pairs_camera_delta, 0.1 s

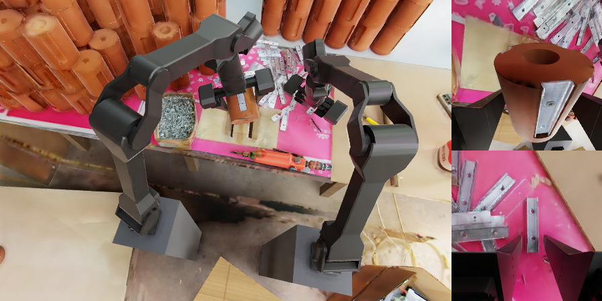R 274 -136 793, 26 19 95, 73 61 -32, 30. L 42 -126 686, 24 39 89, 96 -22 -16, 74. Camera 678, 0 -42 -91

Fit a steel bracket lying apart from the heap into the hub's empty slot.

R: position x=+0 y=+1 z=+3 rotation rx=+0.0 ry=+0.0 rz=-0.3 grip=+1 | L: position x=+0 y=+0 z=+0 rotation rx=+0.0 ry=-0.1 rz=+0.0 grip=-40
